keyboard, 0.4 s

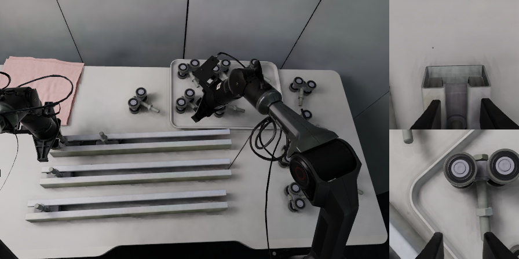R 83 742 421, -35 91 20, 62 7 78, 29. L -324 789 315, 0 100 0, -9 0 100, 30. Camera 843, 8 90 42, 100 -9 0

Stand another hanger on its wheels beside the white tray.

R> d54 r17 w14 i6 q6 j7 L> a1
